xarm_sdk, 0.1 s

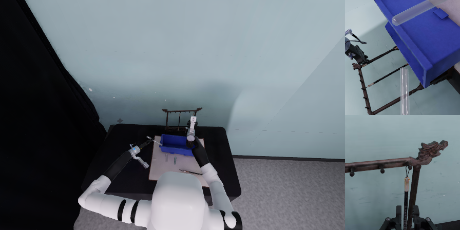R 733 -92 279, 98 -10 -16, -10 -99 0, 18. L 534 240 216, 76 -63 -16, 19 45 -87, 15. Camera -97 33 1262, 66 4 -75, 9 -100 2
right.set_servo_cartesian([733.1, -92.3, 278.6, 178.4, -80.6, -4.1])
right.set_gripper_position(213)
left.set_servo_cartesian([533.8, 239.8, 216.5, -100.2, 27.5, -134.6])
left.set_gripper_position(179)

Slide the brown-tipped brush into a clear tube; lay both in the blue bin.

right.set_servo_cartesian([732.4, -92.4, 276.6, 179.7, -80.3, -5.4])
right.set_gripper_position(201)
left.set_servo_cartesian([571.7, 250.3, 214.3, -96.2, 14.4, -127.2])
left.set_gripper_position(0)
